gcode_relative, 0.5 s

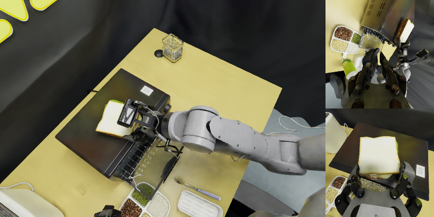R 534 -45 234, 84 23 -49, 30 -95 6, 106. L 414 170 286, 43 -51 -75, 48 -57 67, 0. Camera 327 67 765, 25 -36 -90, -83 -56 0

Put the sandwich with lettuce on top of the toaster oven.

T1 G91 G1 X5.8 Y0.3 Z-9.6 A0.0 B0.0 C0.0 S95.1
